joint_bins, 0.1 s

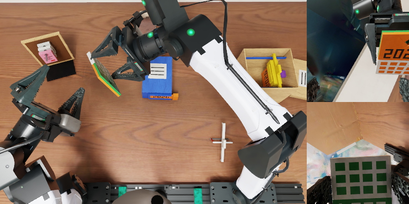R joints 37 106 110 -52 -55 66, 286 133 349, -16 88 -44, -23 -47 -85, 73. L joints 29 26 30 21 62 39, 217 205 403, 82 -54 18, -14 -50 -86, 90. Camera 3 20 883, 34 0 -94, 0 -100 0

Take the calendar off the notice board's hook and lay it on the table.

128 131 128 125 125 118 90 135 131 137 124 127 128 248
